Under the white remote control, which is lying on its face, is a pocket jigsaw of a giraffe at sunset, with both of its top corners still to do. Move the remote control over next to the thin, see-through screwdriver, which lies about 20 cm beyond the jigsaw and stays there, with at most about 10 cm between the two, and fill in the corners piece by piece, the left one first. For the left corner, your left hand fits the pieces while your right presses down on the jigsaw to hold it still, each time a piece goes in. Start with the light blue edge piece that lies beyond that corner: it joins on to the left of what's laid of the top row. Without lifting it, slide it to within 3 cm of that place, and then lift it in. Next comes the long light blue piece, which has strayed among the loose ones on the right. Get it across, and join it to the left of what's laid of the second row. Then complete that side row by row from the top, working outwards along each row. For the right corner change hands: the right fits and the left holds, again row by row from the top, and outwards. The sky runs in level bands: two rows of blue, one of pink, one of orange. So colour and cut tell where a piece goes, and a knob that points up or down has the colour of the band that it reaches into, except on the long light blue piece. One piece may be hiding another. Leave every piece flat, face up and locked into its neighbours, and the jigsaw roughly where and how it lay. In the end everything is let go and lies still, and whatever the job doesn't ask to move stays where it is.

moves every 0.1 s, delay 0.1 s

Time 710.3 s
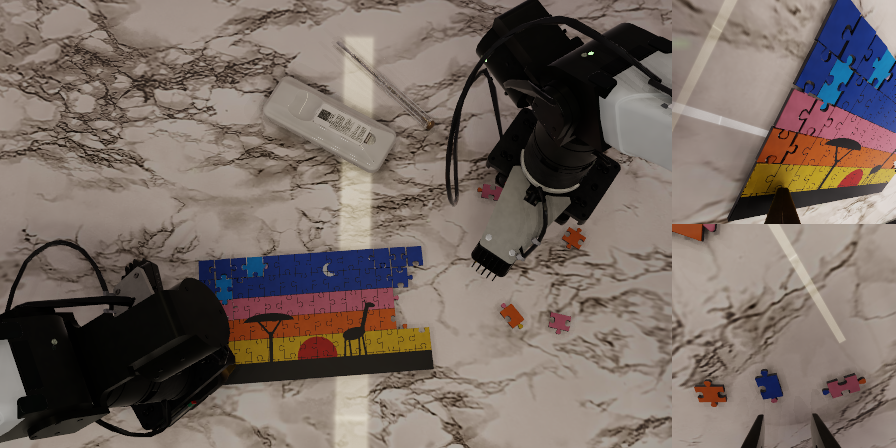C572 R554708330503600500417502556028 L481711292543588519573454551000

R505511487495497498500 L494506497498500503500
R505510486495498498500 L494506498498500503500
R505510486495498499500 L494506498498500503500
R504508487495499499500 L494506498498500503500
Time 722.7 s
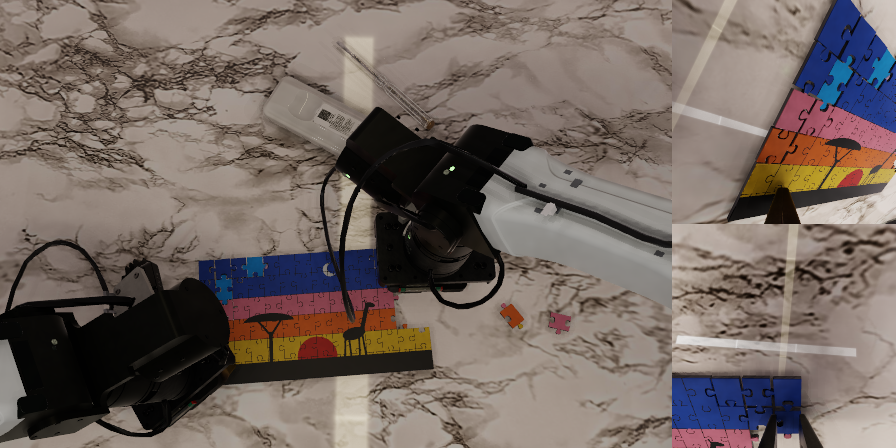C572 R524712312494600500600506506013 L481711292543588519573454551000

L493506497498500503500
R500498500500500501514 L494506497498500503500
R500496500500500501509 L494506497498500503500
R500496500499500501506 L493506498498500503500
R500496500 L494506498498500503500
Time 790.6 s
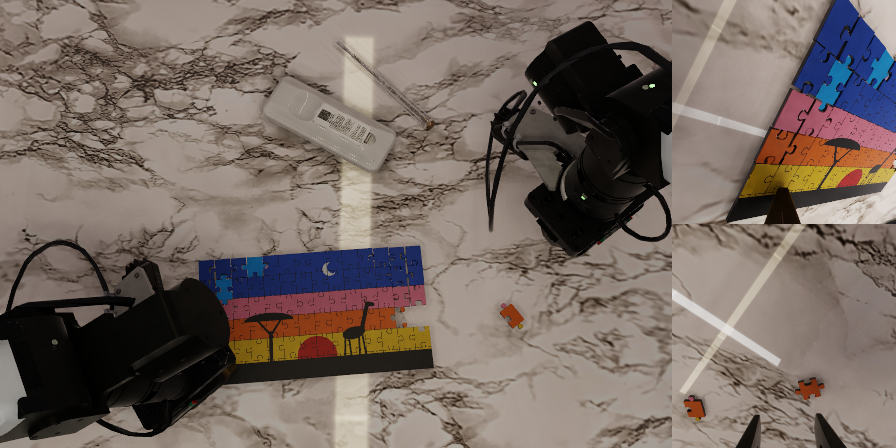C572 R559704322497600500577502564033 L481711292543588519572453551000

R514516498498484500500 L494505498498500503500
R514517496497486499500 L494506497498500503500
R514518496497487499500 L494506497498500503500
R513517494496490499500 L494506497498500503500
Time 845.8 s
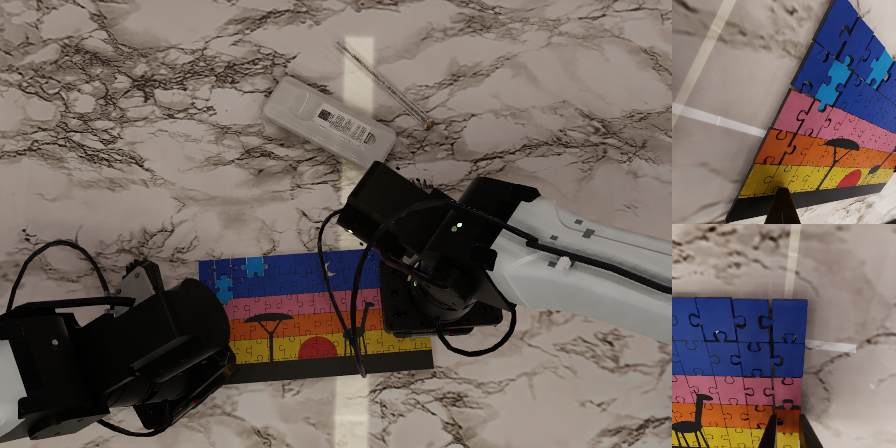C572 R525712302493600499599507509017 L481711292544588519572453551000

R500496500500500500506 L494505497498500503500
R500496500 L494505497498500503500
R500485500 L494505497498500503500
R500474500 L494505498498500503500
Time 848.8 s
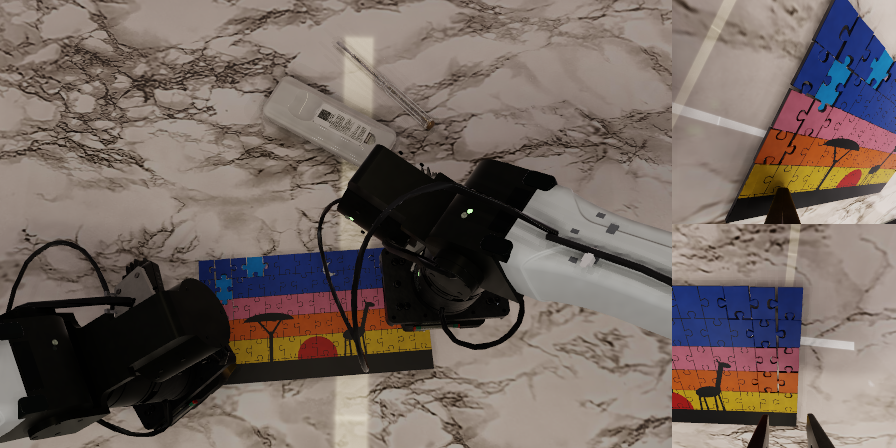C572 R525704302493600499599507509023 L481711292544588519572453551000

L494505497498500503500
R505489505500499499512 L497501499499500501500
R510478509500499499512 L500497500500501499500
R520470516500498498520 L500490500
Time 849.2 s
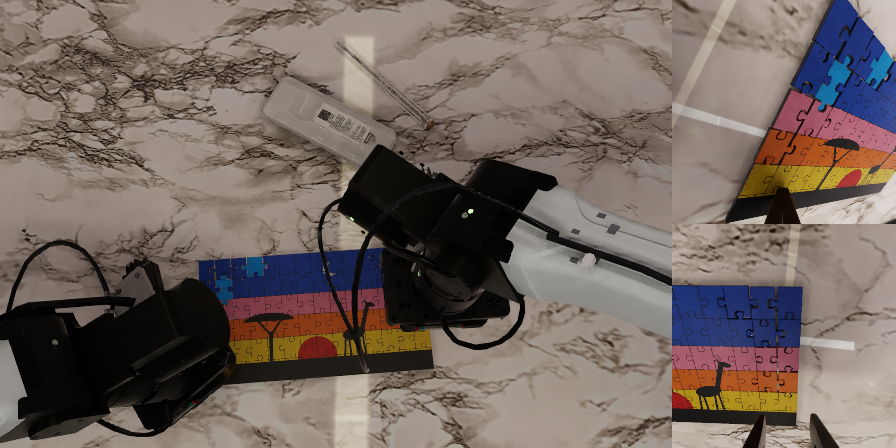C572 R525704302493600499599507509034 L481711292544588519572453551000

R527464523500496498513 L499483500
R523469523501496498508 L499482500
R525470523501495497513 L500474500
R526471522500494496513 L503466501
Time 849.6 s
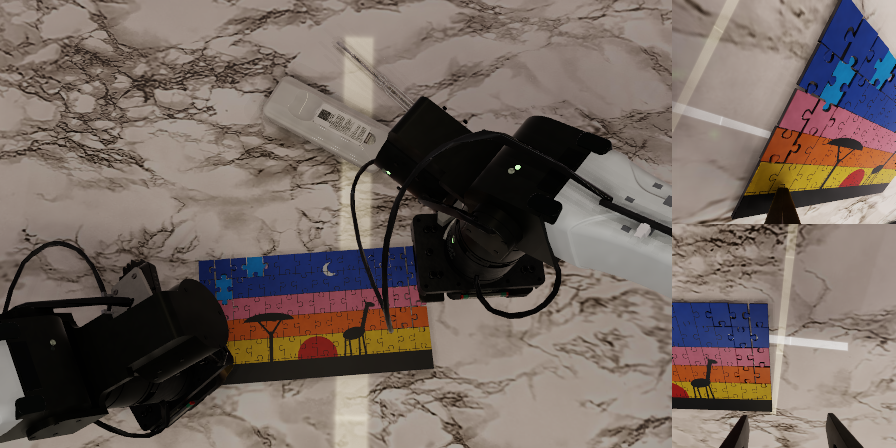C572 R532696308494600500599506509051 L480711291542589518573455551000

R525480523500493496508 L502456505500504499510
R523489523501493496500 L503446510500508499510
R515500515501493496500 L501440516499515501519
R507506508501493496500 L495441519498520503511
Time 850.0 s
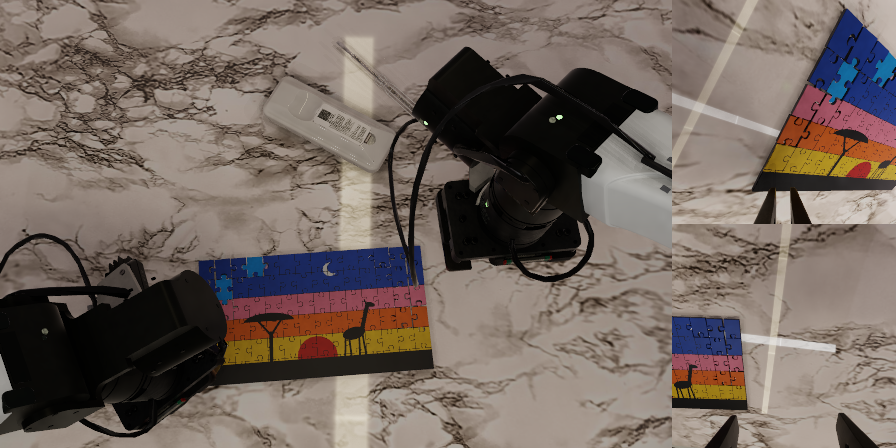C572 R539693314497600500599503514059 L477705292535592515578462550013

R503505505500495497500 L486448519497524506517
R503505503499497497500 L480454516497527508510
R503505503499498497500 L476466514497529509516
R503505503499499497500 L475477514497530510511
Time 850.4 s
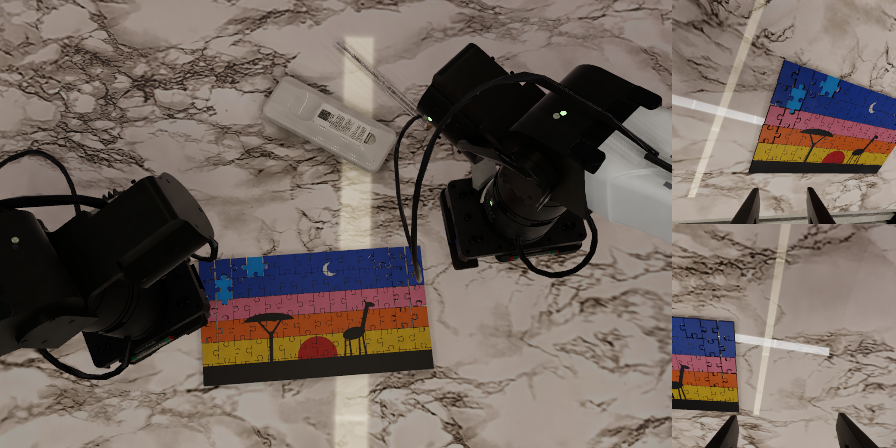C572 R539693314498600501599502517059 L472694300528596507589472536032

R503505503499499497500 L474484513498530510517
R502505502499499498500 L476484513499529509511
R502505502 L486482510500523504507
R502504502 L489480511502522503511
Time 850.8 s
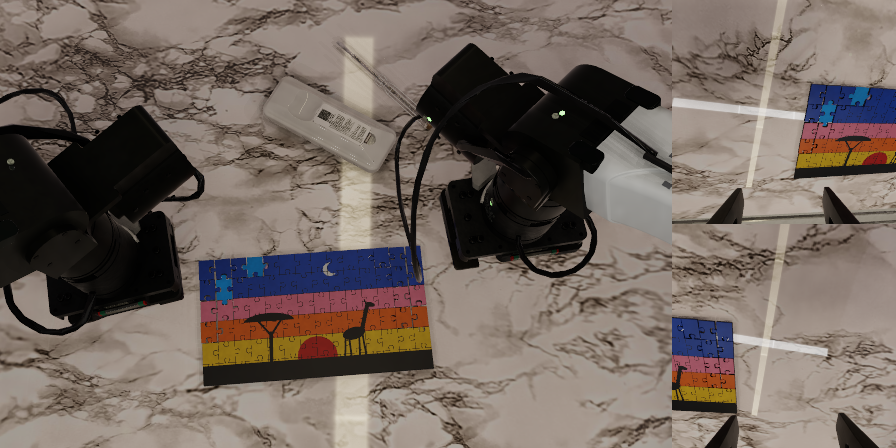C572 R539693314499600501598501518059 L463694304514599497598486515049

R501502502 L491481512503521503510
L493482514503518502506
R500498501 L494486515505517503500
R499498502 L496489514505516503500
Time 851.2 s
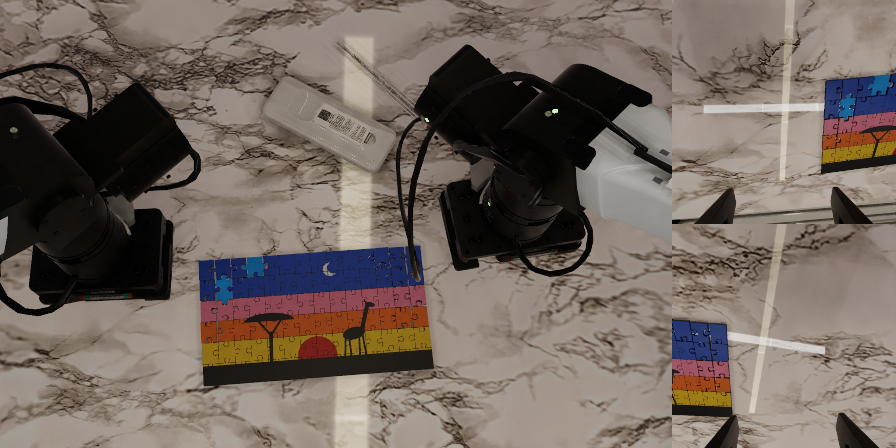C572 R540695314500600500598500518059 L460694305507600494600493498059

R499498502 L498490513506516503500
R498498502 L501488513506513501500
R498498501 L503489512506512500500
R498498501 L505489511506511499500
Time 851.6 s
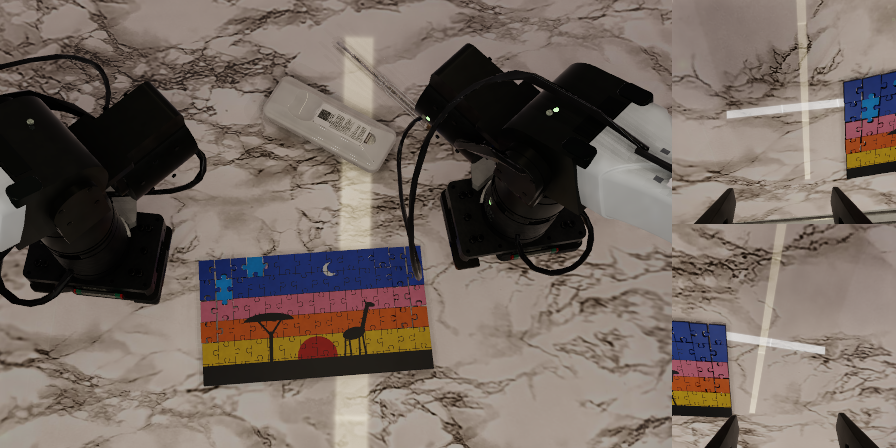C572 R540694315500600500598500518059 L457696306500600494599499486059

L507491511506511500500
L507490510506508498500
L509488509506506497500
L510485509505504495500
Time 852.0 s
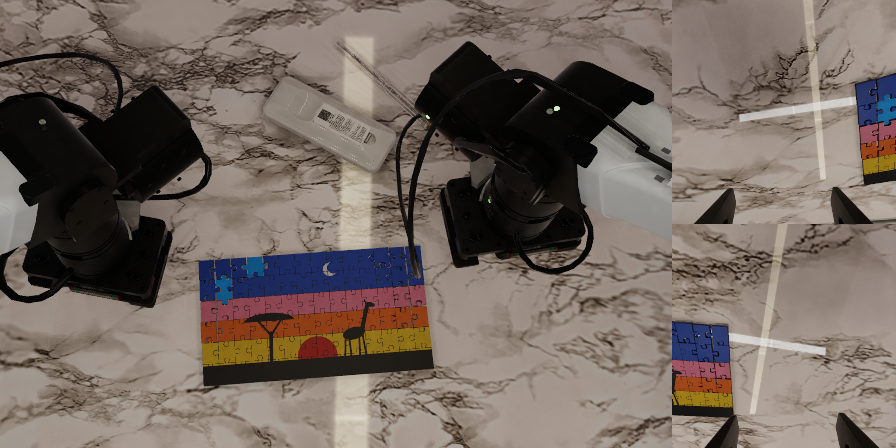C572 R539694315499600500598501518059 L456698306495600495598504480059

L510485509505504495500
L511485508505503494500
L511484508505503494500
L510485508505502495500
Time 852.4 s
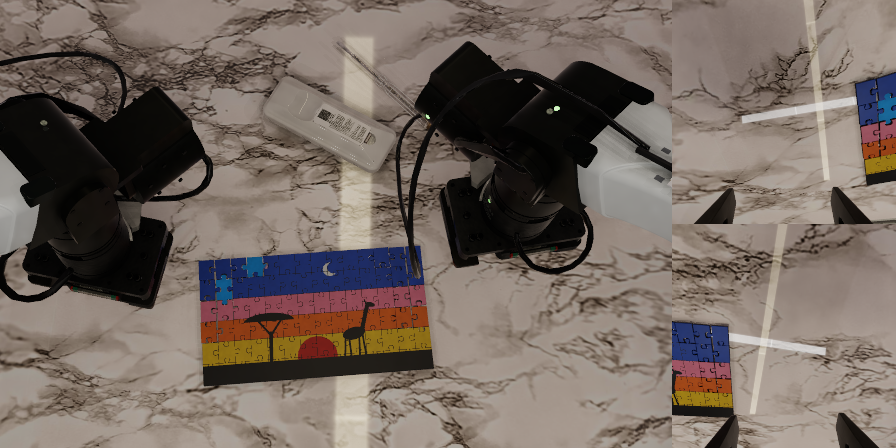C572 R539694315499600500598501518059 L456697307496600496598503478059

L509486507504501495500
L506489504503501496500
L503493502502500497500
L502496501
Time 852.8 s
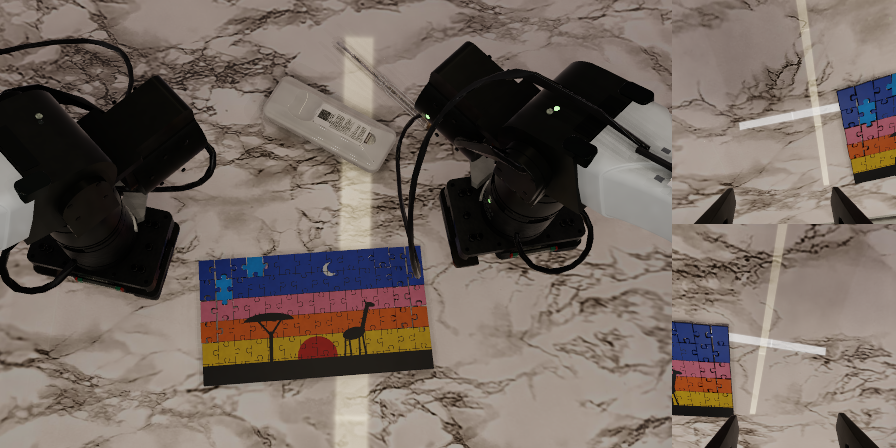C572 R539694315499600500598501518059 L458694308499600499597501477059

L501498500
hold
hold
hold
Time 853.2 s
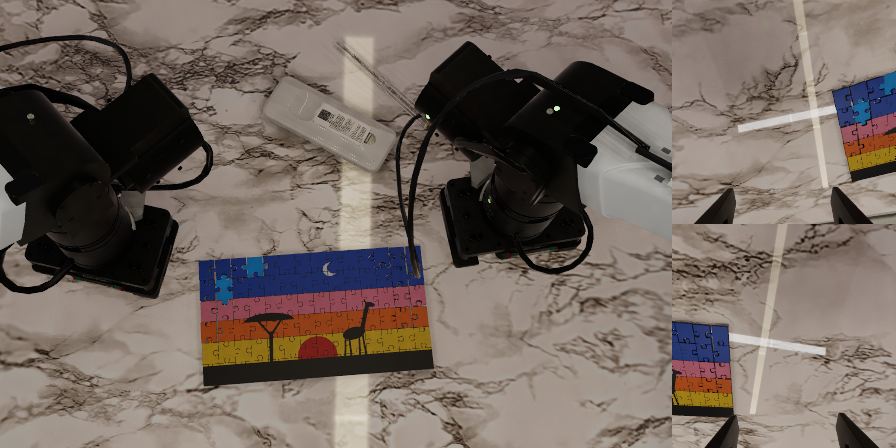C572 R539694315499600500598501518059 L458694309500600500597500477059

hold
hold
hold
hold
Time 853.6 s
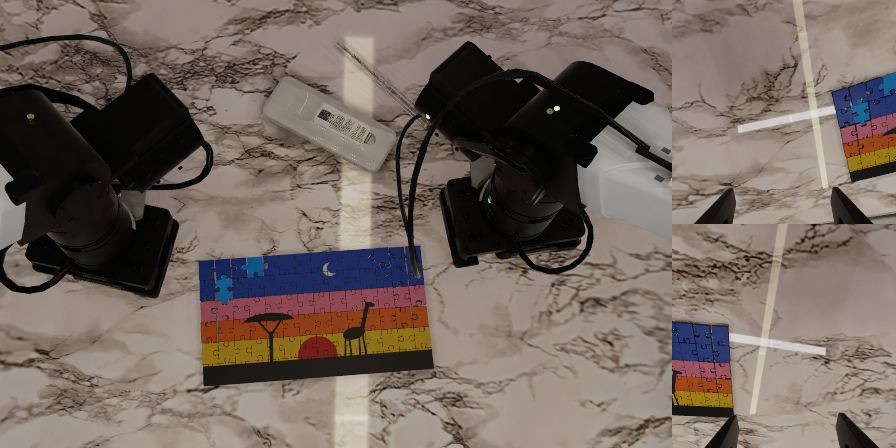C572 R539694315499600500598501518059 L458694309500600500597500477059

hold
hold
hold
hold
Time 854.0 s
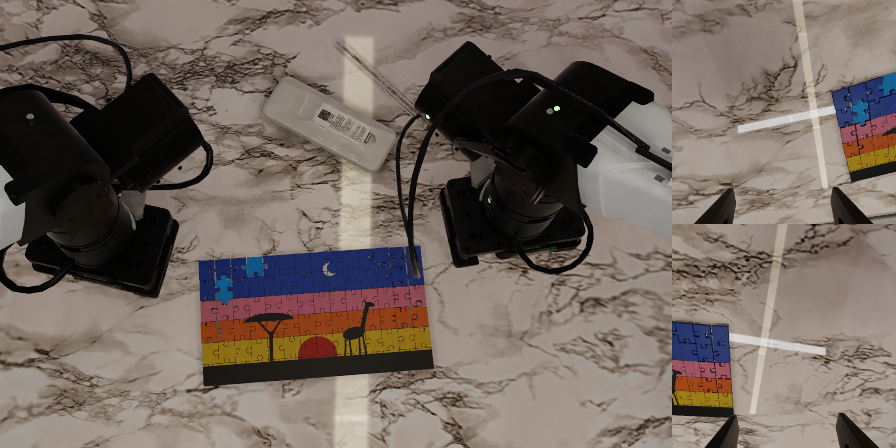C572 R539694315499600500598501518059 L458694309500600500597500477059

hold
hold
hold
hold
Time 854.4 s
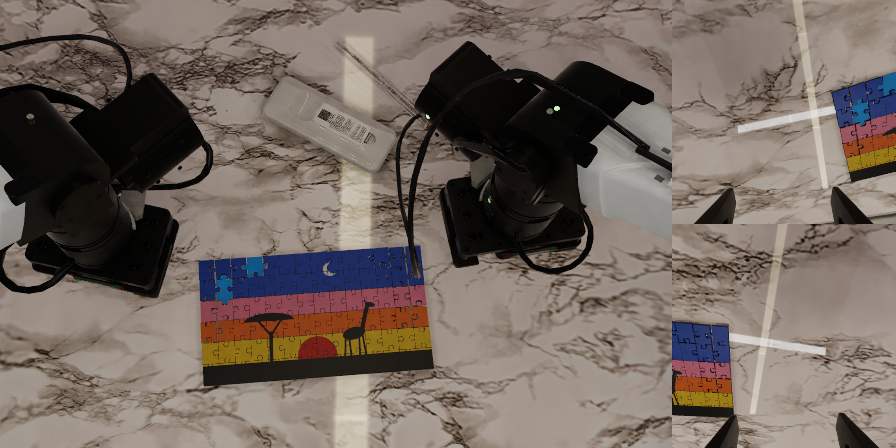C572 R539694315499600500598501518059 L458694309500600500597500477059

done
